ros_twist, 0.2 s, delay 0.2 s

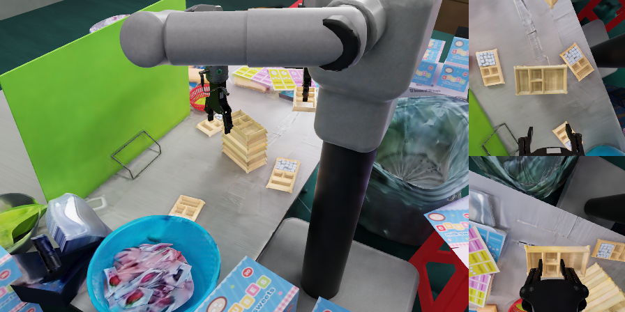R 214 -280 142, -2 0 -100, -37 93 1, 35. L 341 39 183, 0 0 -100, -91 42 0, 70. Camera -169 837 849, 39 -67 -64, -87 -50 -1

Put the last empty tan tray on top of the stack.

right_twist: {linear: {x: 0.052, y: 0.115, z: 0.031}, angular: {x: 0.02, y: 0.02, z: 0.43}}
right_gripper: {position: 0.023}
left_twist: {linear: {x: 0.010, y: 0.074, z: -0.002}, angular: {x: -0.01, y: 0.00, z: -0.02}}
left_gripper: {position: 0.070}
